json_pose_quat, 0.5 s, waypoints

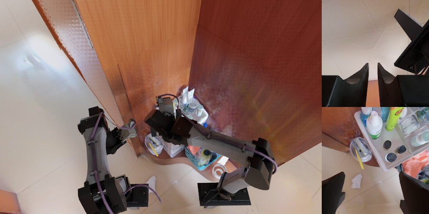R 249 35 434, 75 10 -66, 14 -99 2, 86. L 158 271 382, 10 -23 -97, -89 -46 2, 13. Camera -146 43 1160, 57 1 -82, -1 -100 -2
{"right": {"position": [0.249, 0.035, 0.434], "rotation": [0.022, -0.907, -0.069, -0.414], "gripper": 0.086}, "left": {"position": [0.158, 0.271, 0.382], "rotation": [0.073, 0.848, -0.515, 0.103], "gripper": 0.013}}

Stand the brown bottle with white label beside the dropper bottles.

{"right": {"position": [0.250, 0.036, 0.436], "rotation": [0.024, -0.907, -0.069, -0.415], "gripper": 0.087}, "left": {"gripper": 0.012}}
